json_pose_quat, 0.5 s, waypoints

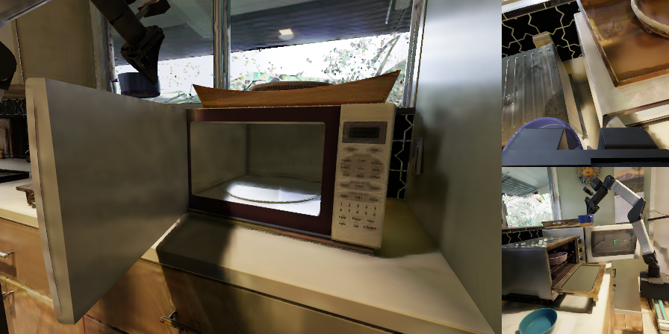R 404 -54 375, 77 -3 -64, -14 -98 -13, 6. Camera -43 -606 260, 86 49 -17, 50 -87 1
{"arm": {"position": [0.404, -0.054, 0.375], "rotation": [0.029, -0.901, 0.091, -0.423], "gripper": 0.006}}

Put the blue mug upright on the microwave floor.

{"arm": {"position": [0.364, -0.209, 0.420], "rotation": [-0.092, -0.793, 0.345, -0.493], "gripper": 0.000}}
